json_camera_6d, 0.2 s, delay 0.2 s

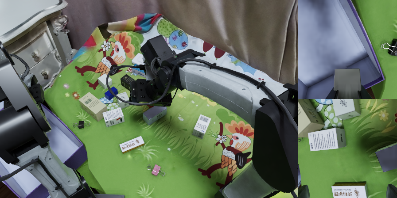R -21 8 682, -43 34 84, 90 5 44, 71. L -340 47 687, 10 58 81, 93 -35 14, 17. Camera 698, 0 -60 -80
{"right": {"position": [-0.021, 0.008, 0.682], "rotation": [-0.105, -0.940, 0.325, 0.899, 0.050, 0.436], "gripper": 0.071}, "left": {"position": [-0.340, 0.047, 0.687], "rotation": [-0.362, -0.734, 0.574, 0.926, -0.351, 0.136], "gripper": 0.017}}

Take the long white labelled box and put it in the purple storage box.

{"right": {"position": [-0.057, 0.006, 0.685], "rotation": [-0.182, -0.932, 0.314, 0.923, -0.052, 0.381], "gripper": 0.078}, "left": {"position": [-0.387, 0.090, 0.710], "rotation": [-0.423, -0.692, 0.585, 0.906, -0.321, 0.276], "gripper": 0.014}}
